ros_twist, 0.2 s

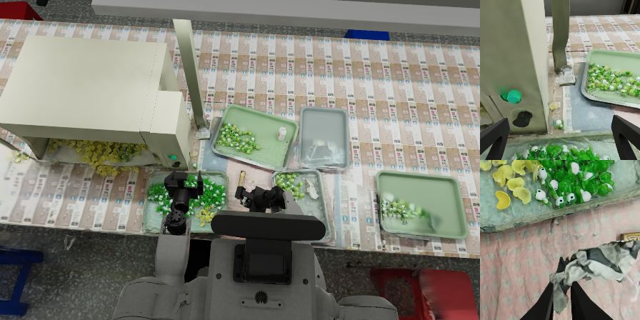R 383 21 79, 10 51 -86, 98 -20 -1, 14. L 453 252 194, 95 0 -31, 0 -100 -2, 89. Camera 40 46 1297, 40 1 -92, 7 -100 2

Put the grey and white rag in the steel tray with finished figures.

right_twist: {linear: {x: -0.010, y: -0.260, z: 0.020}, angular: {x: -0.02, y: 0.01, z: -0.13}}
right_gripper: {position: 0.000}
left_twist: {linear: {x: 0.000, y: 0.000, z: 0.000}, angular: {x: 0.00, y: 0.00, z: 0.00}}
left_gripper: {position: 0.089}
